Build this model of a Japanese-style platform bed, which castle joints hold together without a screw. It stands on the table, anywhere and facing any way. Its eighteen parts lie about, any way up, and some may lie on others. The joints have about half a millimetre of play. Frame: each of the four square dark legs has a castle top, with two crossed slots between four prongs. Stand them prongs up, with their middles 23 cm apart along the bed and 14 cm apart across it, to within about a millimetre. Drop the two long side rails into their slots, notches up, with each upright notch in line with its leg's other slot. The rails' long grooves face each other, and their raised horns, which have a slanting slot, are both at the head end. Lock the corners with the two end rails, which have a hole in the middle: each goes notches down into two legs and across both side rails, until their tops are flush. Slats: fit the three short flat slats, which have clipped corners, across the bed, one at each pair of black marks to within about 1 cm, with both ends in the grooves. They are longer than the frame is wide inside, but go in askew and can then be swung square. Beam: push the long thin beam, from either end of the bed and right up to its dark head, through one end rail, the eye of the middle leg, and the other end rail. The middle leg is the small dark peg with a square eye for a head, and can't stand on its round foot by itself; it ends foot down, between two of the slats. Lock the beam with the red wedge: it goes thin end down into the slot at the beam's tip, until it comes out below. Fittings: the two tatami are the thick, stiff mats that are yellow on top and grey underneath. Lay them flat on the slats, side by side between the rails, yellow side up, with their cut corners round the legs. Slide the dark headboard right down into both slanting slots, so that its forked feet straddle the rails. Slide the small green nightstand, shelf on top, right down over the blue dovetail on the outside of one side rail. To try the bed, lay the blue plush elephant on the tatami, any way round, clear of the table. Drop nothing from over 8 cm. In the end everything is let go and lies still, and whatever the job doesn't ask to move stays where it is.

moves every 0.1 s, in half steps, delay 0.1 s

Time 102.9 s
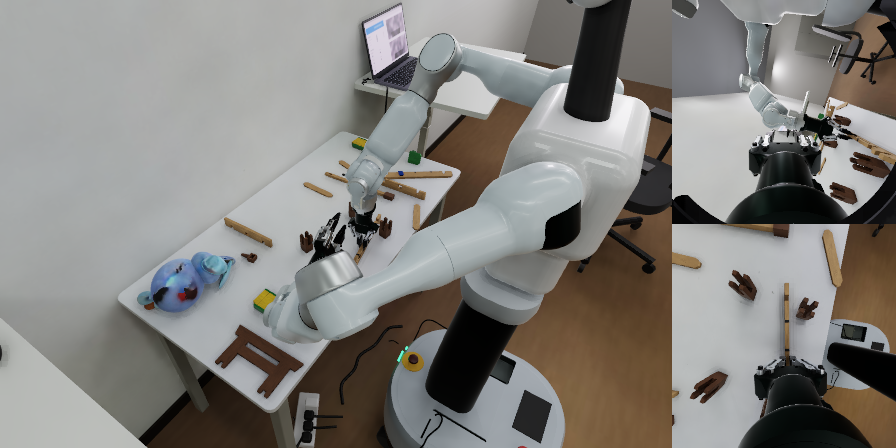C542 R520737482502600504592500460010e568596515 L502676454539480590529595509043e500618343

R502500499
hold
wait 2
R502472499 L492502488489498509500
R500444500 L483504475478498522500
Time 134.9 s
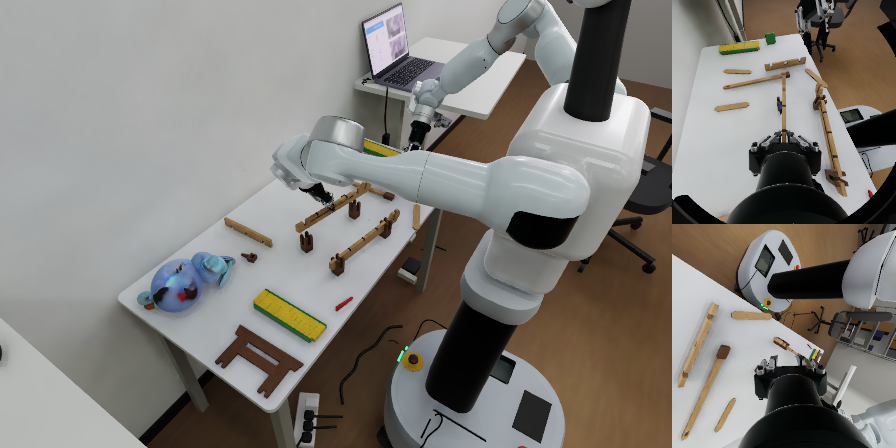C542 R552700526467570436503433425047e629579547 L495712506534587536568503427010e499599408

L500518507
L500516507499498498490e500530500
L502514506e501532497
L502514506499498496490
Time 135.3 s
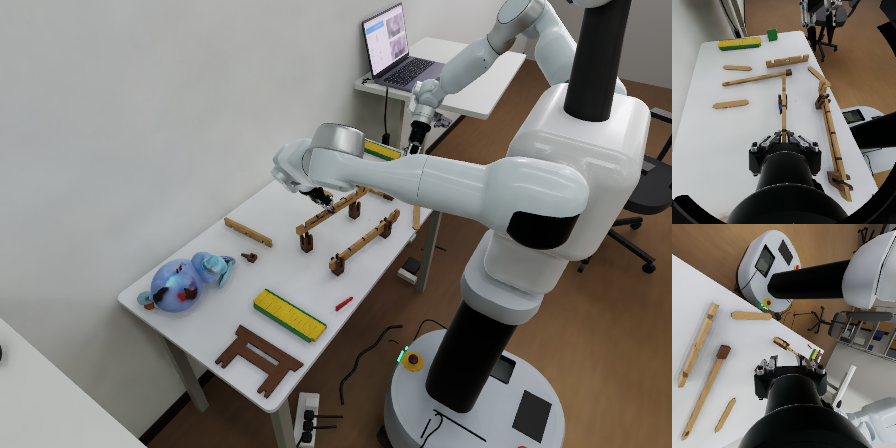C542 R552700526467570436503433425047e629579547 L495716507534587536570502428010e499603409

L499512506
L499508506
L505502504
L504500502
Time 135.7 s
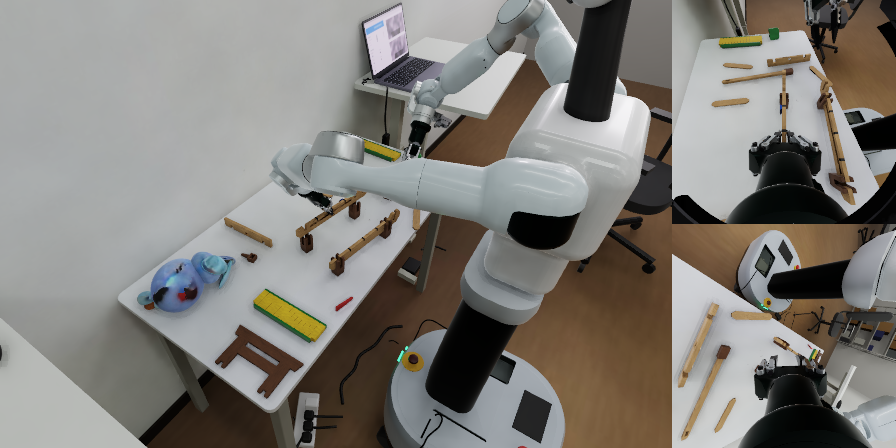C542 R552700526467570436503433425047e629579547 L494718507535587536570501429010e500606409

L505500504
L505500504
L505498504
L504498502
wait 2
L503500501
hold
L502504499
L500506500
L500508500
L499510498e499520491
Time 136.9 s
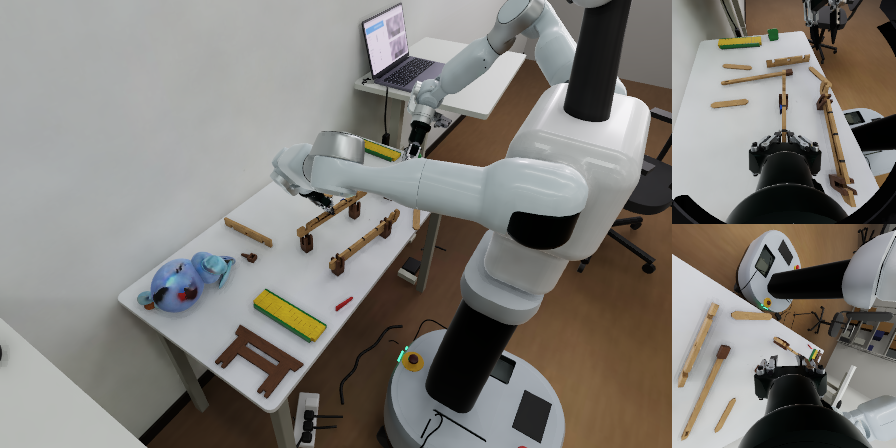C542 R552700526467570436503433425047e629579547 L496718508535586536570501429010e500607410

L497510499e498522489
L497510499
L493510497
L494512494
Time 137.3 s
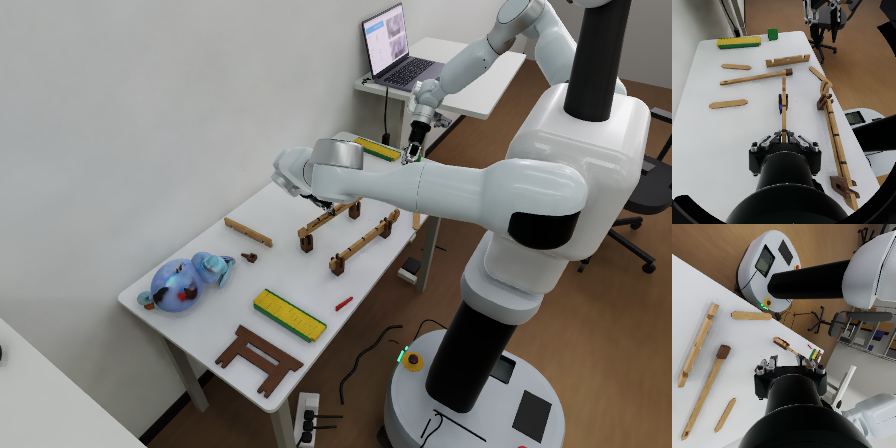C542 R552700526467570436503433425047e629579547 L496720508536586536570501428010e500610409

L496516498
L496518498
L496518498e501522494
L495518496e500524493
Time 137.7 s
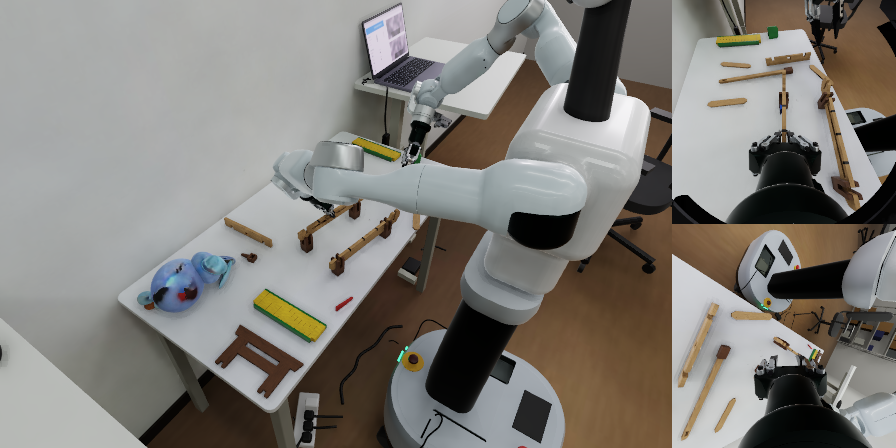C542 R552700526467570436503433425047e629579547 L496722508536586536570501428010e500611409

L499516498
L495516496
L493516497
L496518498
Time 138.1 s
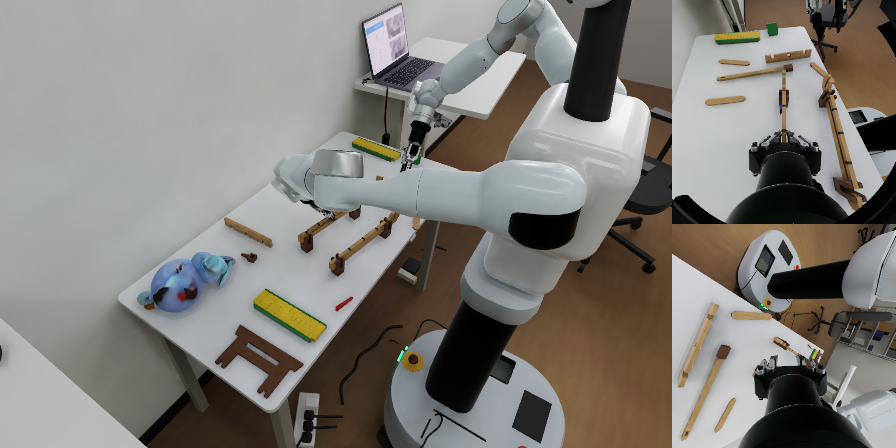C542 R552700526467570436503433425047e629579547 L496725508536586536570501429010e501615409

L498516497
L496510498
L496506498e500512493
L496504498e499510491
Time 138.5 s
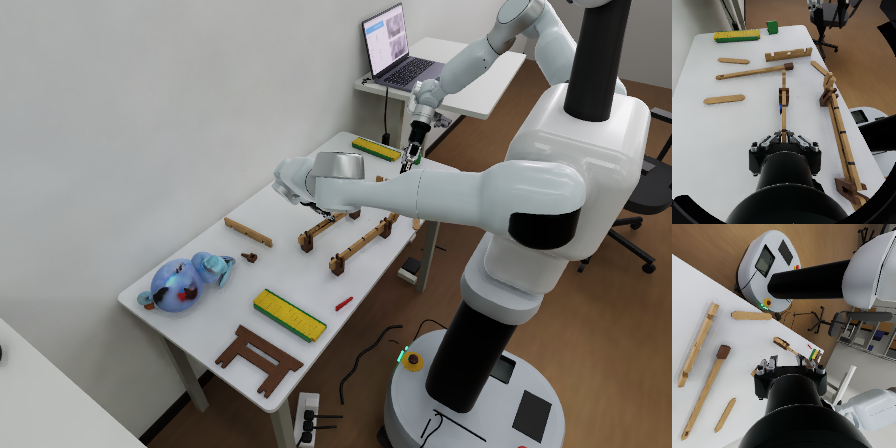C542 R552700526467570436503433425047e629579547 L496727508535586536570501428010e501616409

L498502497
L495504496
L493502497
hold
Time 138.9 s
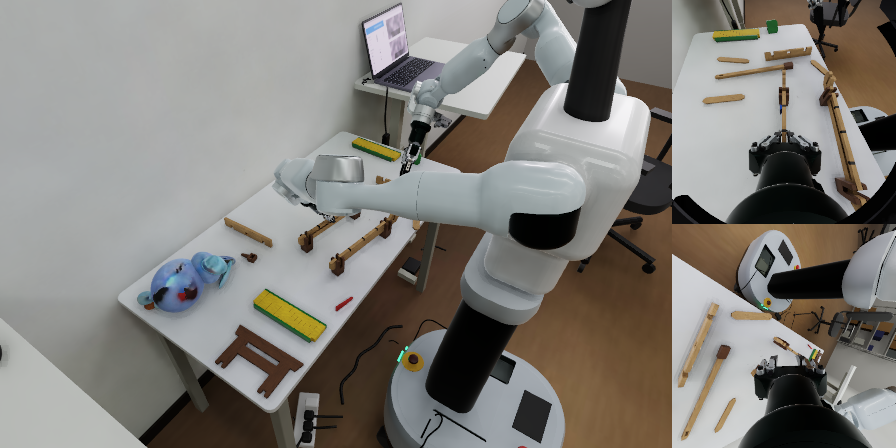C542 R552700526467570436503433425047e629579547 L496727508535586536570501429010e501617409

hold
hold
hold
hold
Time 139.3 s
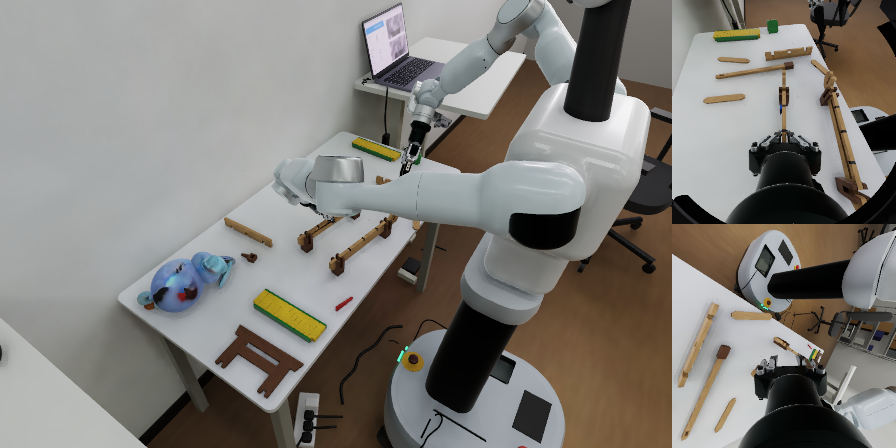C542 R552700526467570436503433425047e629579547 L495727508535587536570501429010e501618409

hold
L499502498
hold
L499504498
L500506500
L503506501
L503502501
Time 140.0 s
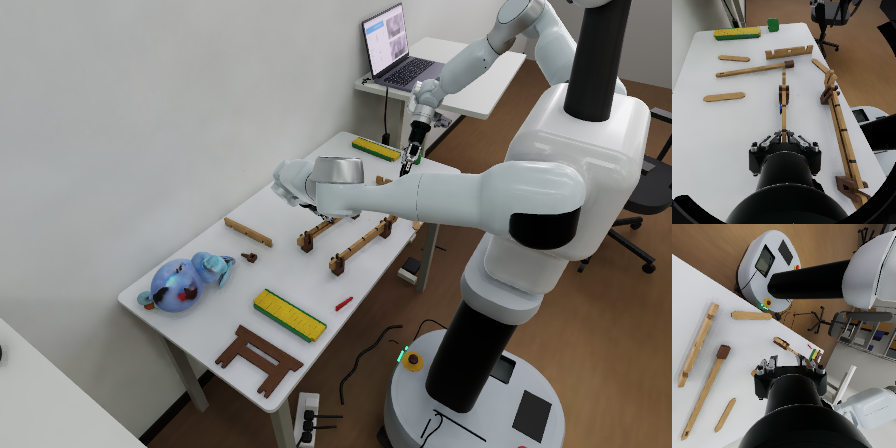C542 R552700526467570436503433425047e629579547 L495728507535587536570501429010e501618409

L504502502500500500514
L504502502500500500512
L504502502500500500510
L504500502
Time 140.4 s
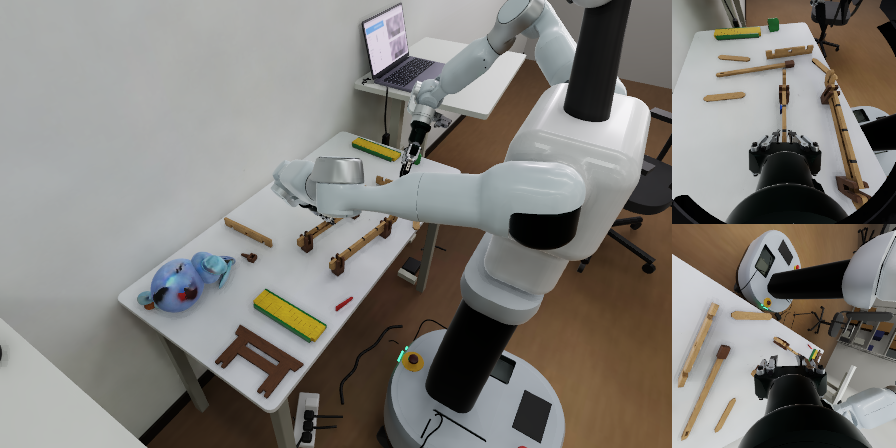C542 R552700526467570436503433425047e629579547 L495728507535587536570501429019e501618409

hold
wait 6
L493464493
L486428486
L466420485501490502500
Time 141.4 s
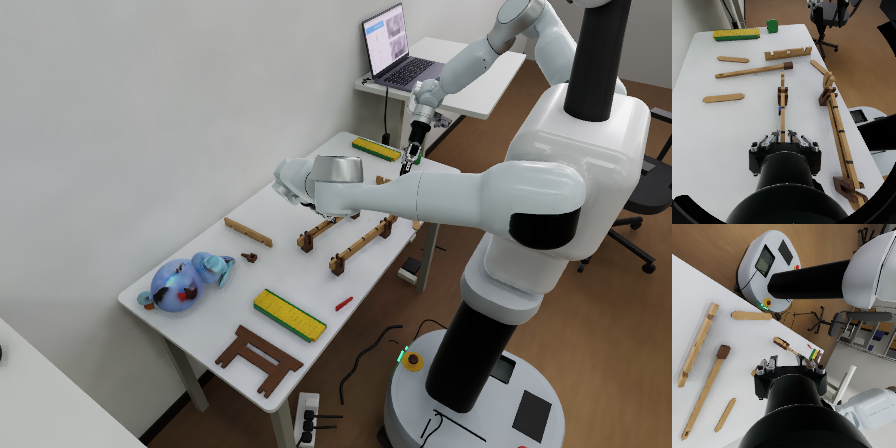C542 R552700526467570436503433425047e629579547 L495724506535587535570500429020e500616407

L459438486501480502500
L461470488502470499507e483496446
L457486493502462499507e487512448
L457498493501460497505
